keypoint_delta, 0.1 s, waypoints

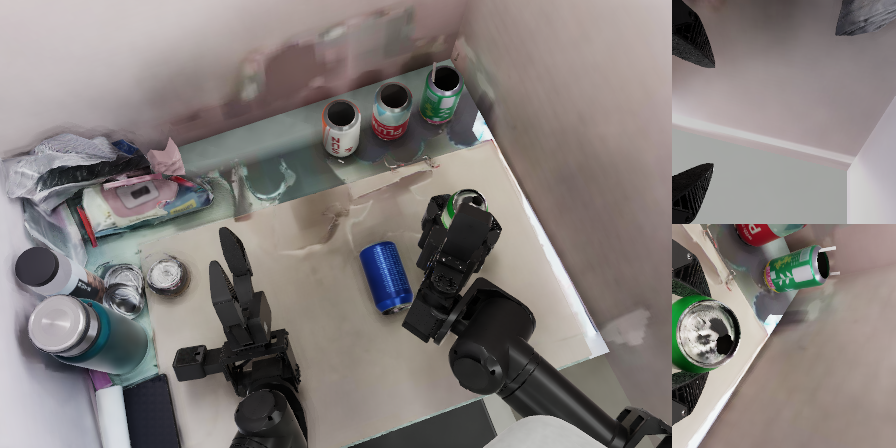R 217 946 339, 36 55 76, 90 1 -44, 63. L -162 794 238, -25 -69 68, 4 -71 -70, 92. Camera 1023, 0 95 31, 100 0 0

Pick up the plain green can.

R499500501519501490485499506 L499500500501496498500503504
